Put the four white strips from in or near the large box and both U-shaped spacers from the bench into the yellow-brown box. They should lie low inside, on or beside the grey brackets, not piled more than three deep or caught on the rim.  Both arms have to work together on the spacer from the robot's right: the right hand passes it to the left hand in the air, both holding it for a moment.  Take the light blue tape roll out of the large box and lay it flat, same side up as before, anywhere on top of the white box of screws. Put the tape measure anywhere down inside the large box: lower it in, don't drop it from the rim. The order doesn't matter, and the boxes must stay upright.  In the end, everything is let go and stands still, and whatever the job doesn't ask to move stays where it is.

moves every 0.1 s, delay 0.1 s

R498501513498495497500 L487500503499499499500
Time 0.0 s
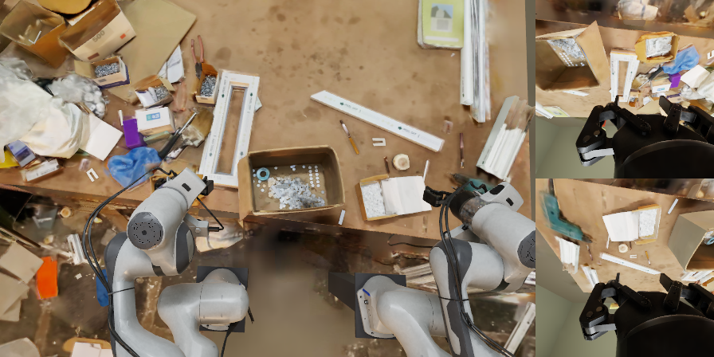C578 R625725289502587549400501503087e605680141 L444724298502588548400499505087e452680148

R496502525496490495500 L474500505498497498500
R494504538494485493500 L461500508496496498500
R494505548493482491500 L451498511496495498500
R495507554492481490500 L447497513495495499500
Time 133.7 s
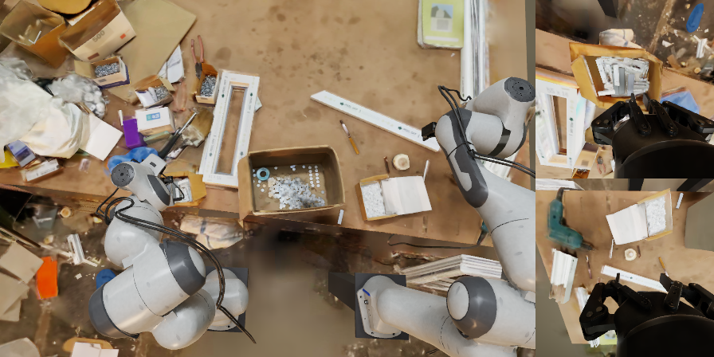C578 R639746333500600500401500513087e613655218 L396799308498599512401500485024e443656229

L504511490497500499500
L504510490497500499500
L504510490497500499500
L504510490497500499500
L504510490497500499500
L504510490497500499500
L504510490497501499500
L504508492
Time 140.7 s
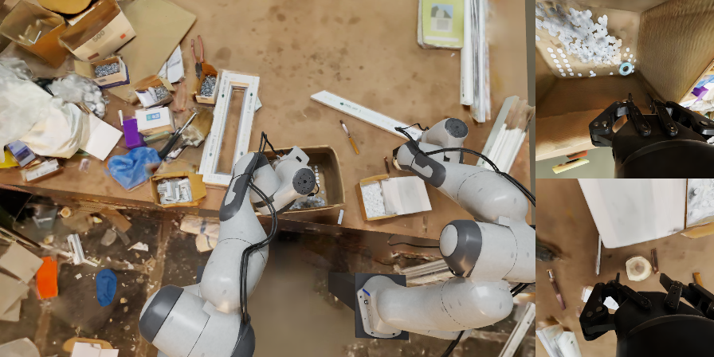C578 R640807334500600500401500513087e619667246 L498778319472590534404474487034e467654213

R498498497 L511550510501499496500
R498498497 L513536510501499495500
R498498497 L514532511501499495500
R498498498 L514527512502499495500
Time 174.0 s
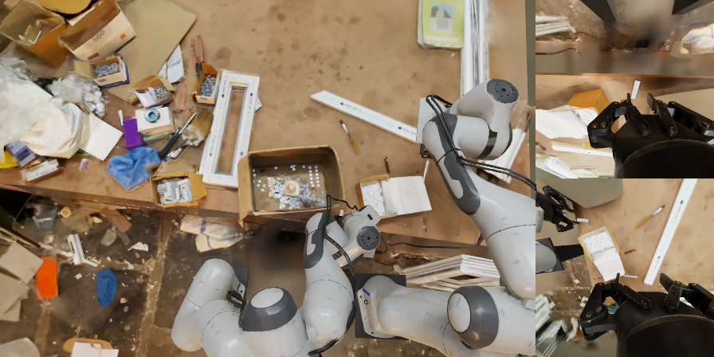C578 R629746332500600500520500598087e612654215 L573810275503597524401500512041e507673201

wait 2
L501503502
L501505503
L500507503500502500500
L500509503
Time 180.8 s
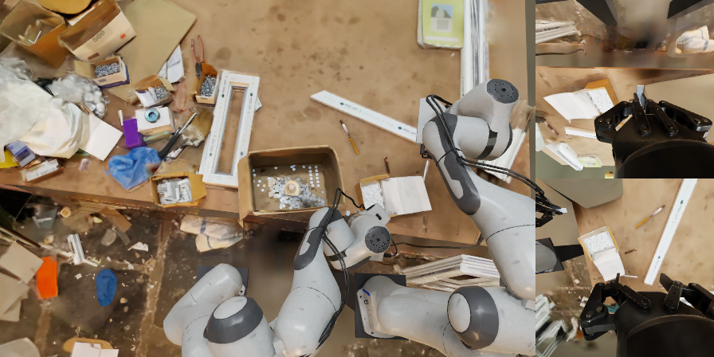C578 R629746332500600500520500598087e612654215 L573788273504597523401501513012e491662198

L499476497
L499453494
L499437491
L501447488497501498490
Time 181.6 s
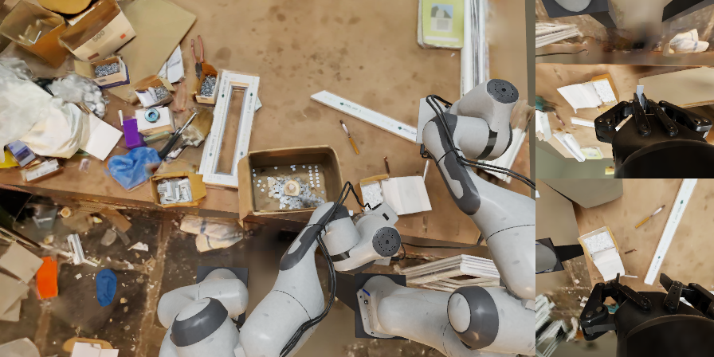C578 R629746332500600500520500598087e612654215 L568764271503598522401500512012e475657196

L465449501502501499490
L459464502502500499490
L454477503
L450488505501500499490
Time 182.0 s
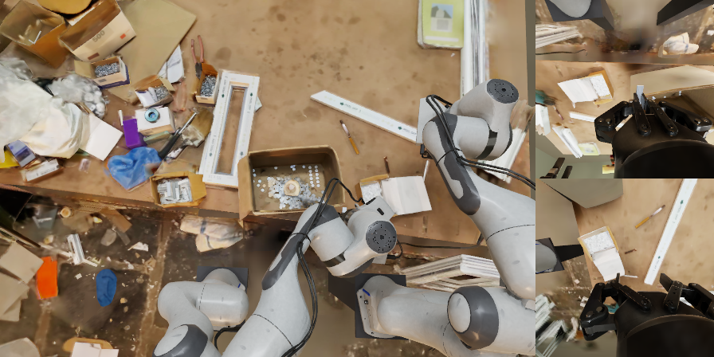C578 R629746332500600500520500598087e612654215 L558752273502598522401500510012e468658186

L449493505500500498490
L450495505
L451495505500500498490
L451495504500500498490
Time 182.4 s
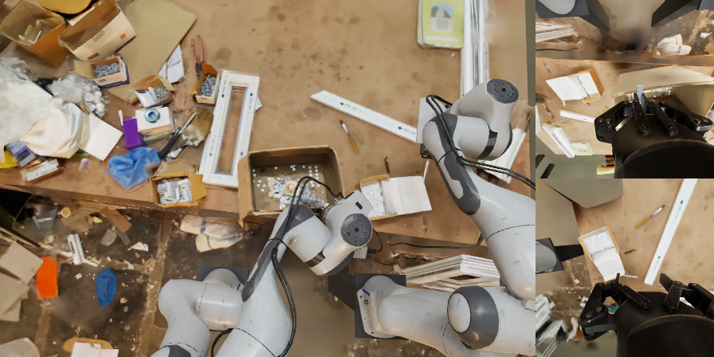C578 R629746332500600500520500598087e612654215 L543752276501598520400499508012e463659178

L451495504500500498490
L453495503500500497490
L453495503500500497490
L454495503500500497490
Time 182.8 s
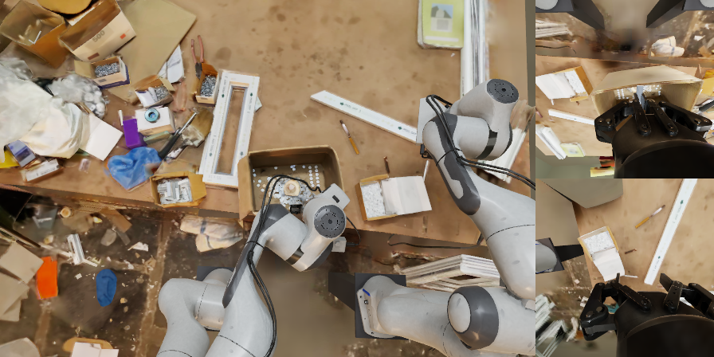C578 R629746332500600500520500598087e612654215 L528752279500598519400499506012e459661173

L455495503500501497490
L455495503500501497490
L455495504500501497490
L455494504500501497490
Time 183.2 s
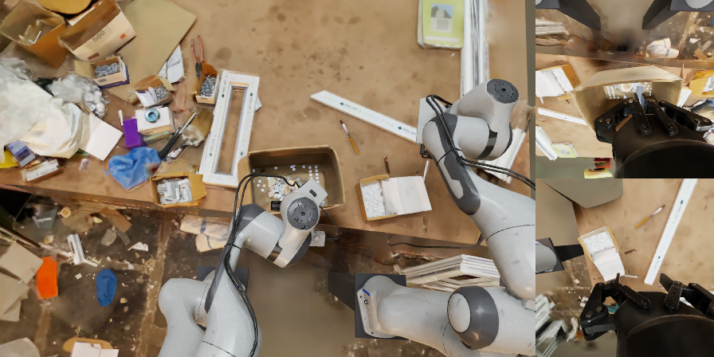C578 R629746332500600500520500598087e612654215 L515752282500598517400500504012e456664169

L454494505500500498490
L451494507
L450495509
L449496510502500500490
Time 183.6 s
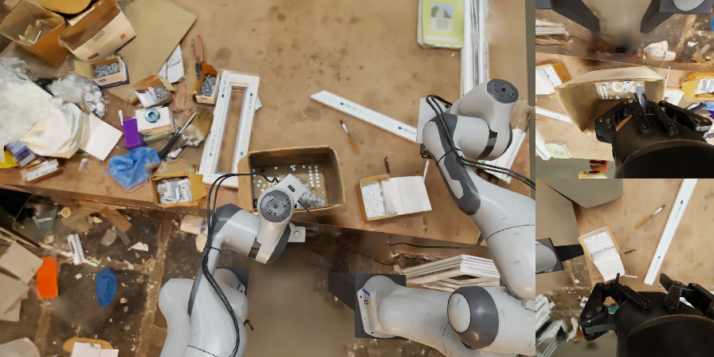C578 R629746332500600500520500598087e612654215 L502752283502599515400502502012e454665165

L448497510
L449497509501500500490
L449498509
L449499509501500500490
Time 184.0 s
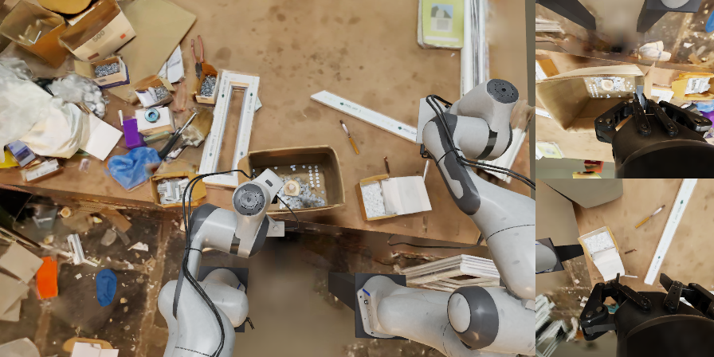C578 R629746332500600500520500598087e612654215 L487753286502599514400502499012e454667164

L450500509
L450502509501500500490
L450503510
L451504511501500500490
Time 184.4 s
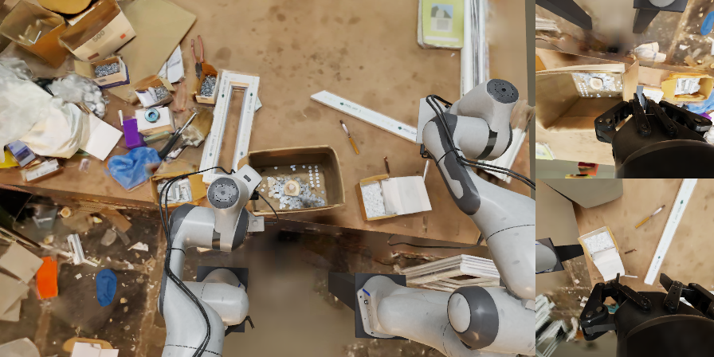C578 R629746332500600500520500598087e612654215 L473755288502599512400502497012e455666164

L451506513
L451508515502500500490
L453509516
L452511516501500501490
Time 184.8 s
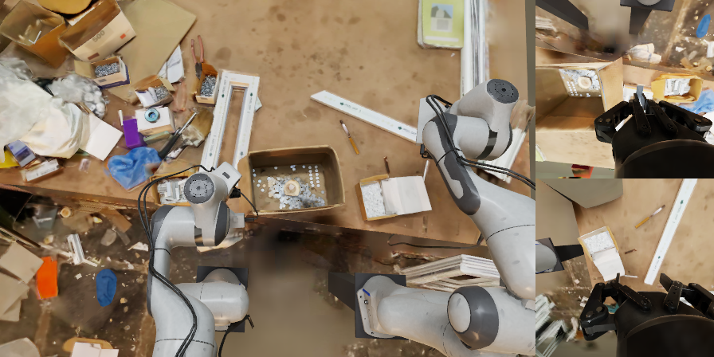C578 R629746332500600500520500598087e612654215 L459758290502599511400502495012e457665167

L452512516
L453513516
L453514517501500500490
L452514517
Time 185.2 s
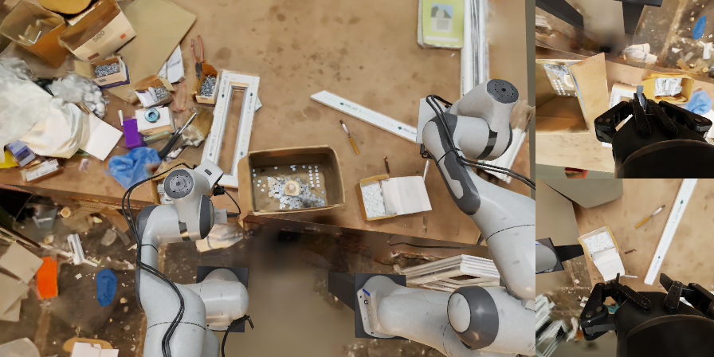C578 R629746332500600500520500598087e612654215 L446763293501600510400502493012e458661173

L452514517
L452514518501500501490
L451514519
L452513520501500501490
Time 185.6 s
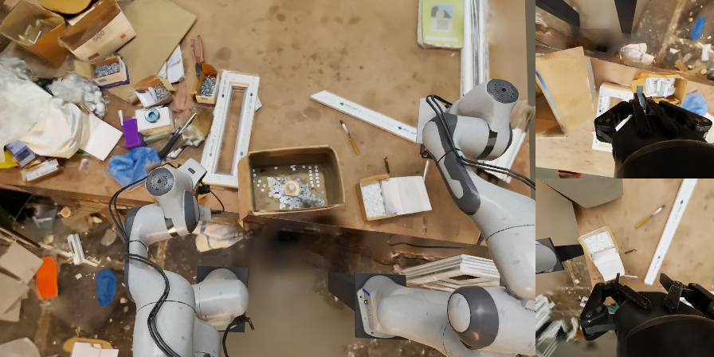C578 R629746332500600500520500598087e612654215 L434769295502600509400502491012e457658182

L450514520501500501490
L449514520500500501490
L449514520
L449517520500500502490
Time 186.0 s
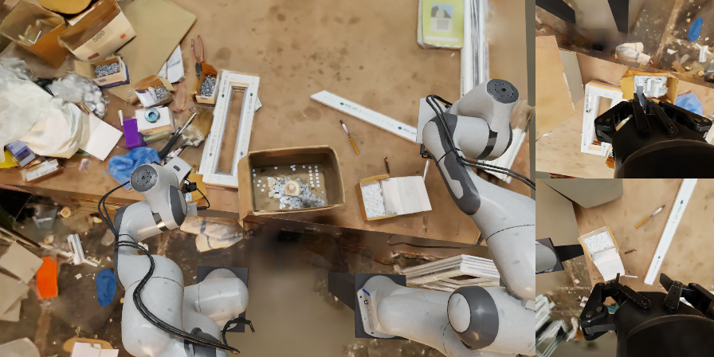C578 R629746332500600500520500598087e612654215 L422775297502600508401503489012e455655193

L450519520
L451521519500500502490
L454526519
L457530518500500501490
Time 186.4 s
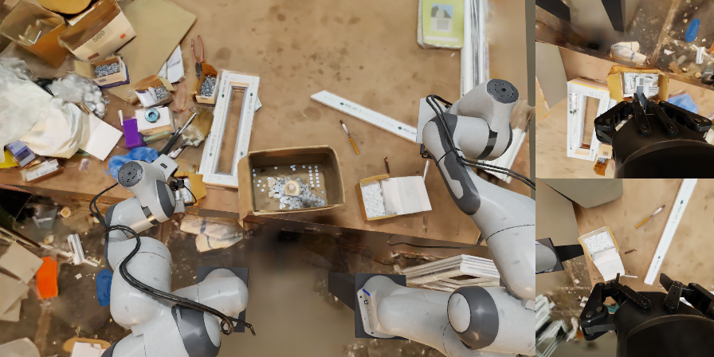C578 R629746332500600500520500598087e612654215 L410782300501600506401502487012e450653205

L460531518
L469532516
L477529516
L483525515
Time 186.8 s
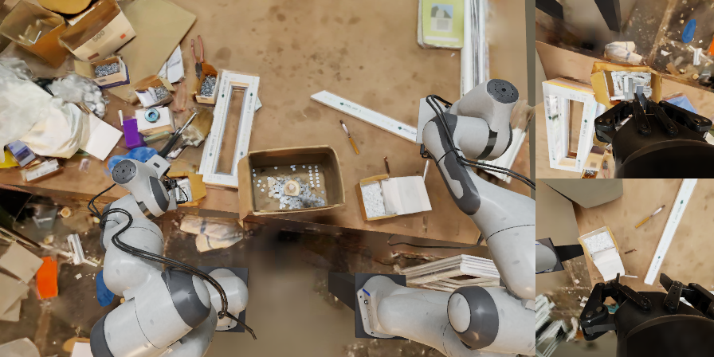C578 R629746332500600500520500598087e612654215 L402793301500600504401500486012e446654218

L487520514503500500490
L488514513503500500490
L489509512504500500490
L491506512504500500490
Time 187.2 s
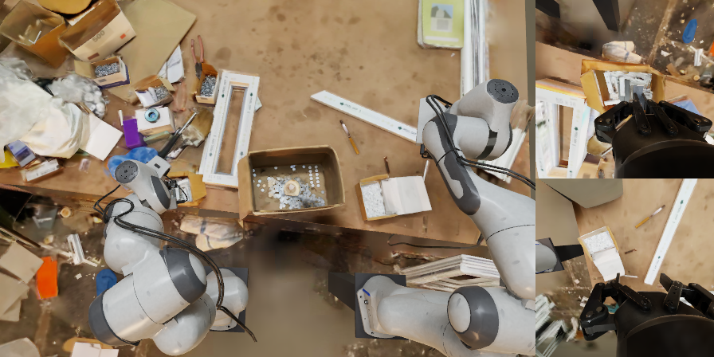C578 R629746332500600500520500598087e612654215 L400800302500600503401500486012e444656226

L491504512504501500490
L492504512504501500490
L493502511504501500490
L493504509503501500490
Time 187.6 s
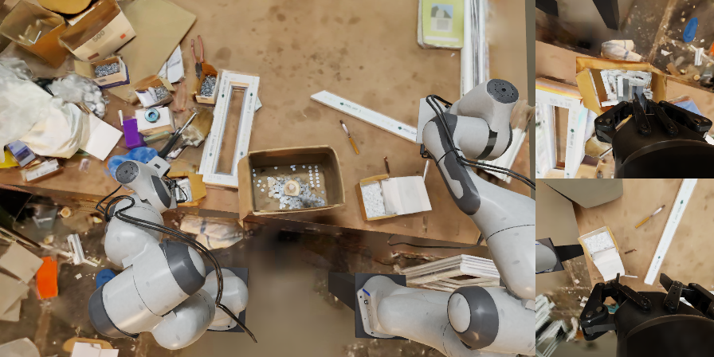C578 R629746332500600500520500598087e612654215 L399802303499600504401500486012e443656229

L494506508
L495506508502500499514
L495505507502500499512
L496505506502501499512
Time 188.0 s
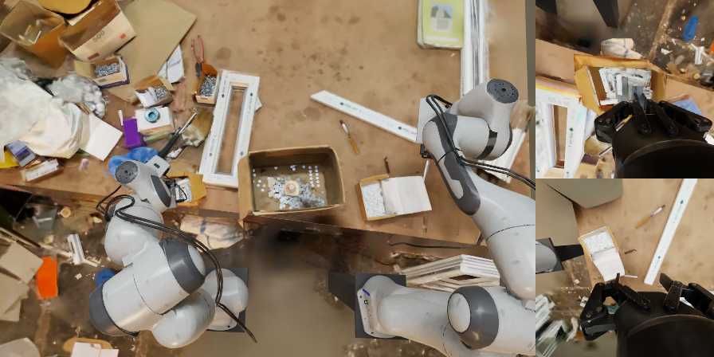C578 R629746332500600500520500598087e612654215 L399803303500600504401500485019e443656230

L496502507
L495499509503501500500
L495499508503501500500
L495499508503501500500
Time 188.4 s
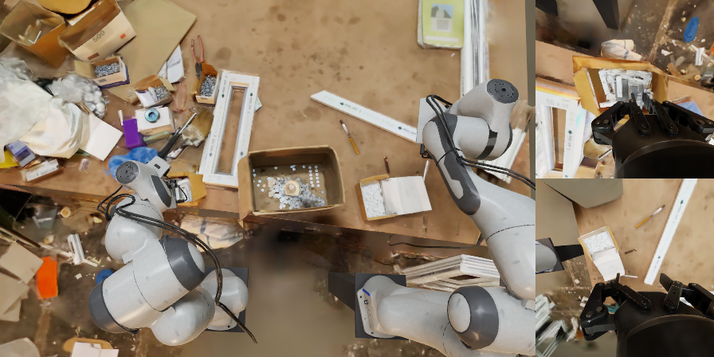C578 R629746332500600500520500598087e612654215 L399804303500600503401500486024e443657231

L495499508503501500500
L495499508503501500500
L495499508503501500500
L496499508
L497499506
L498499504
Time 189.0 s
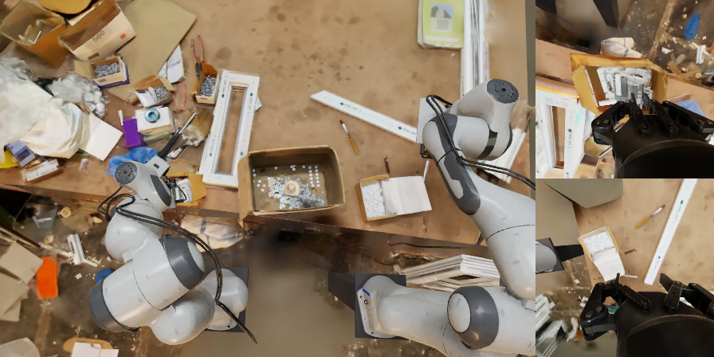C578 R629746332500600500520500598087e612654215 L398803304500600505401500486024e443657231

L499499503
L499499502
hold
hold
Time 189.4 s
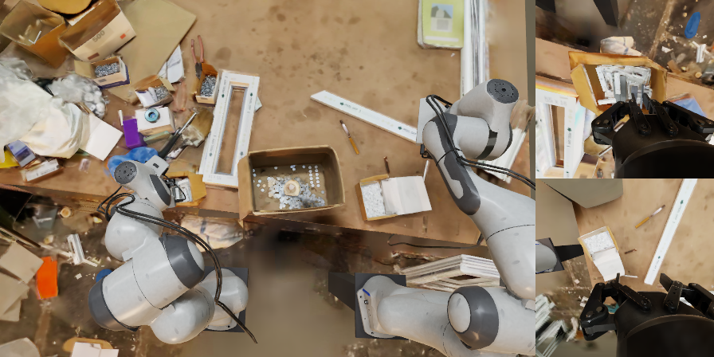C578 R629746332500600500520500598087e612654215 L398803305500600506401501486024e442657232

hold
hold
L500483499
L500467498
L501444497
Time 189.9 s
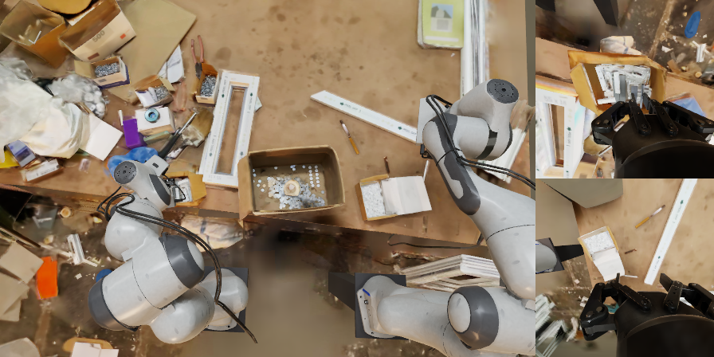C578 R629746332500600500520500598087e612654215 L397802306500600506401500486024e443656229

L502424495
L503410492
L503428490
L504429487
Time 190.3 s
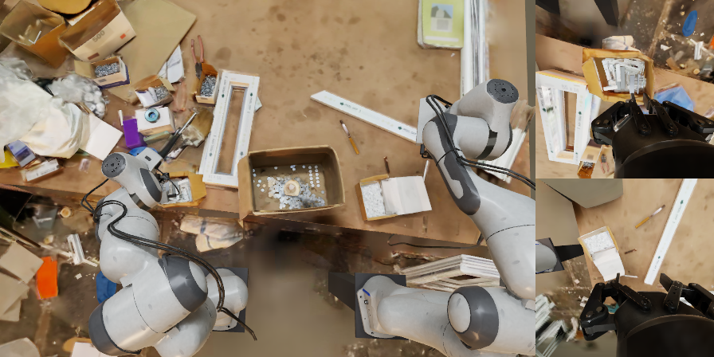C578 R629746332500600500520500598087e612654215 L397783308501600508401502488024e446654218

L504431486498497501500
L503425487497497501500
L501427488498498502500
L500433488498498502500
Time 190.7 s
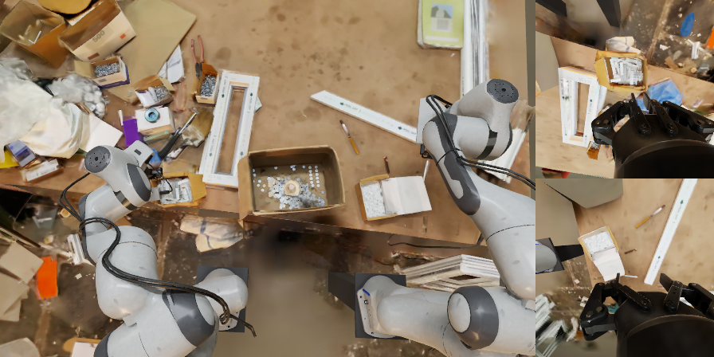C578 R629746332500600500520500598087e612654215 L398764308502600509401503488024e450653206

L500455486497498502500
L499475486497497502500
L499490487496497502500
L499497487496497502500
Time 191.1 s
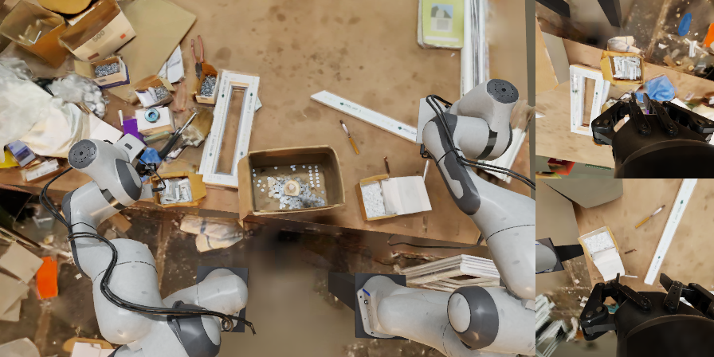C578 R629746332500600500520500598087e612654215 L398754308502599510401503488024e452653200

L498497487496498502500
L498497488496498502500
L498497488496498502500
L498497488496498503500
L498497488496498503500
L498497488496498502500
L498497488496497502500
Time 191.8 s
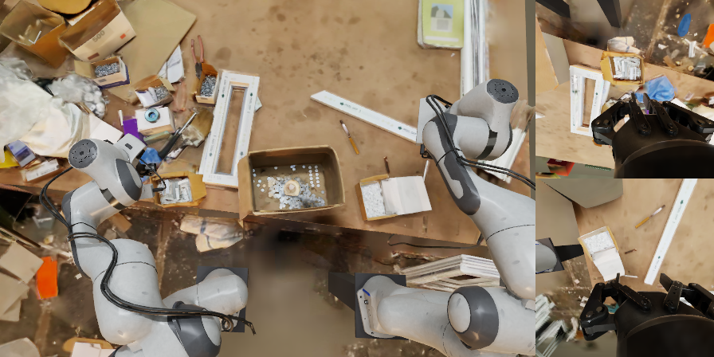C578 R629746332500600500520500598087e612654215 L398754308502600509401503488024e452653200

L498497488496497502500
L498497488496497502500
L498497488496498502500
L498497488496498502500
L498496491497498502500
L498496492498498502500
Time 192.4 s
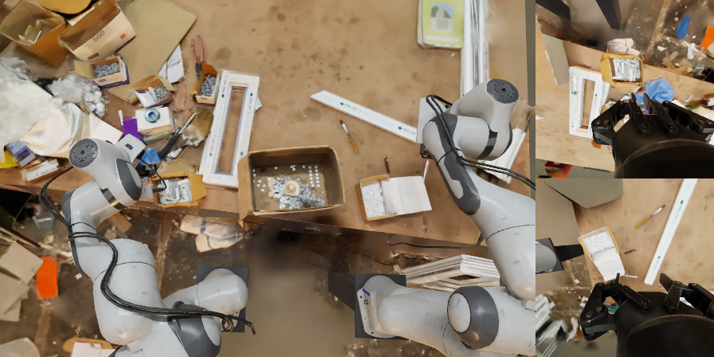C578 R629746332500600500520500598087e612654215 L398754306501600508401502487024e452653200

L498496492
L499496493
L499496493
L499496493
L499496493
L499496493
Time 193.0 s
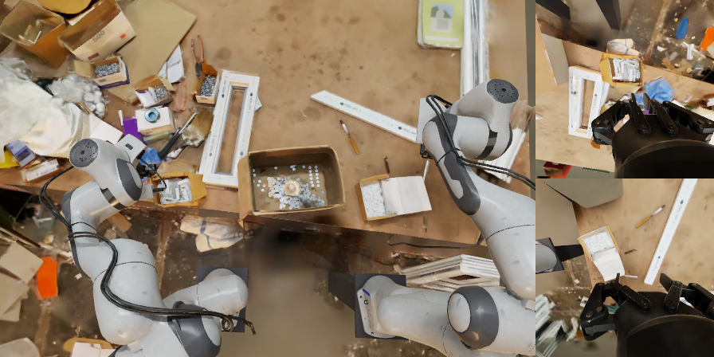C578 R629746332500600500520500598087e612654215 L398754306501600507401502487024e452653200

L500496493
L501496495
L501497497
L501499498
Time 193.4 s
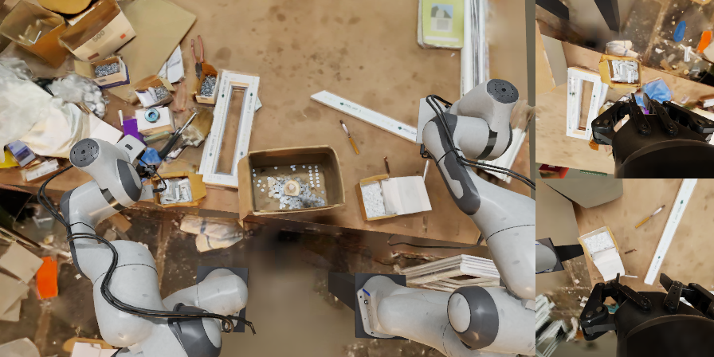C578 R629746332500600500520500598087e612654215 L397753305499600506401500486024e452653199

L501500498
L501500498
L501500498
L500513499499500501494
L499525499498500503494
L498538500497500505490
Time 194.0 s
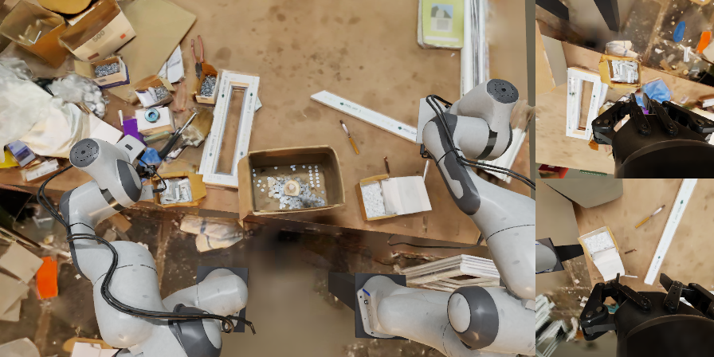C578 R629746332500600500520500598087e612654215 L397754304499600505401500486018e452653200

L497548503497500506495
L497554505497500506490
L496555505497500506494
L495554505497500506490
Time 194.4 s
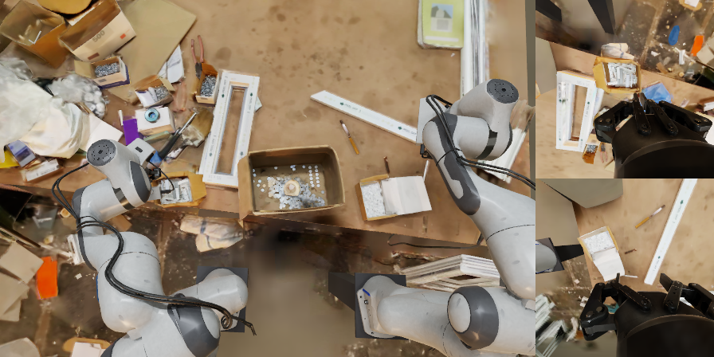C578 R629746332500600500520500598087e612654215 L397766304493600501401493486006e451653206

L495553504498500507495
L495552504499500505494
L496551503500500504500
L497538502
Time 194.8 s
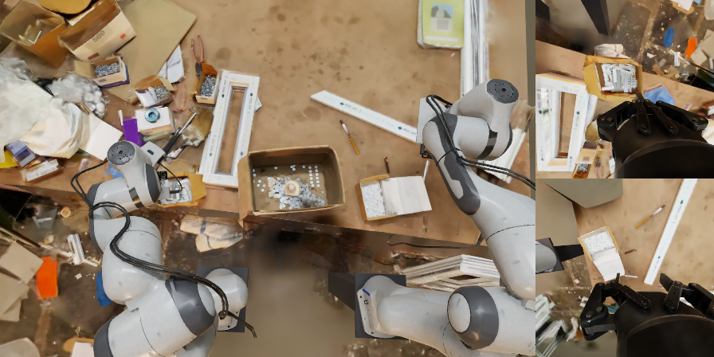C578 R629746332500600500520500598087e612654215 L396780305488599498402488486000e448653215

L497534502
L498530502
L498529502
L499525501
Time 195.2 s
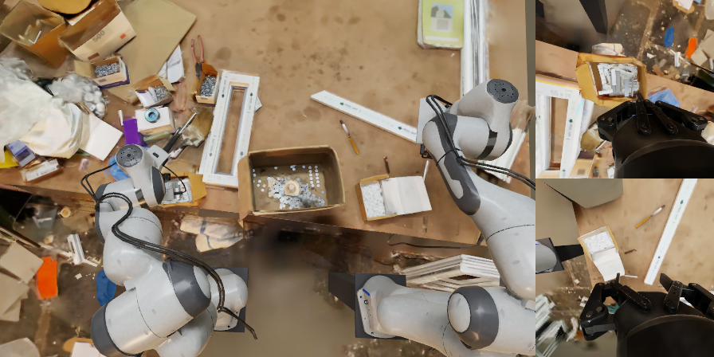C578 R629746332500600500520500598087e612654215 L396788305487599497402487486000e446654221

L499523501
L499520501
L499518501
L499517500
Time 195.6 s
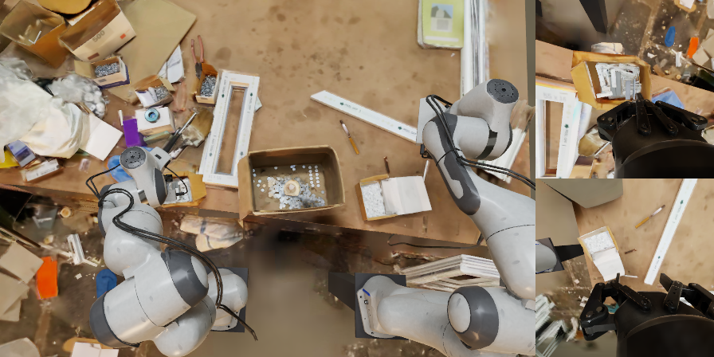C578 R629746332500600500520500598087e612654215 L395793306487599497402487486000e445655225

L499516500
L500515500
L500514500
L500513500
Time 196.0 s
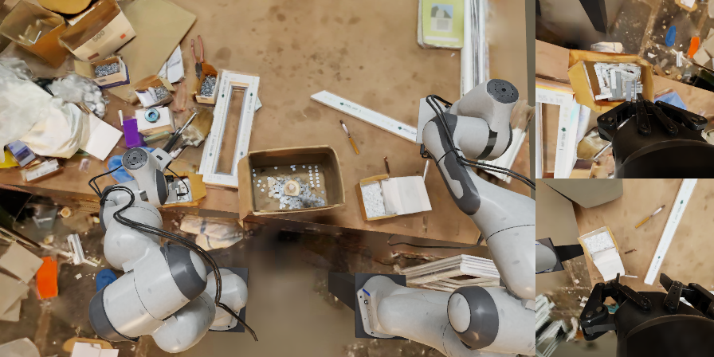C578 R629746332500600500520500598087e612654215 L395796306487599497402487486000e444656228

L500510500
L500508500
L499507500
L499506500
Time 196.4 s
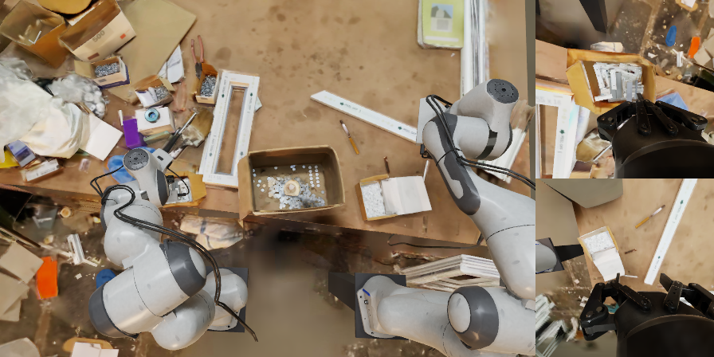C578 R629746332500600500520500598087e612654215 L395798306487599497402487486000e443656229

L499505500
L500505500
L500505500
L500505500
L500505500
L500505500
L500505499
L500504499
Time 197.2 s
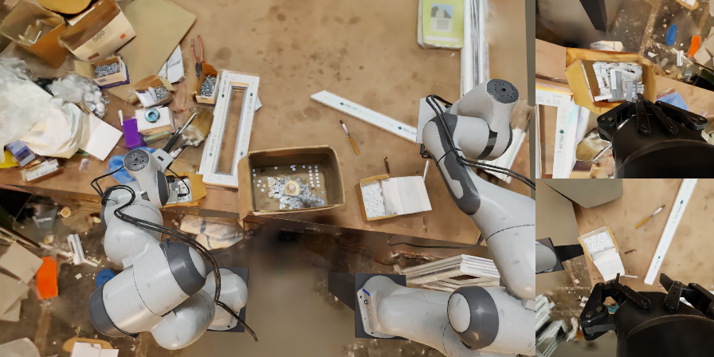C578 R629746332500600500520500598087e612654215 L395798306487599498402486486000e443656229

L500502499
hold
hold
hold
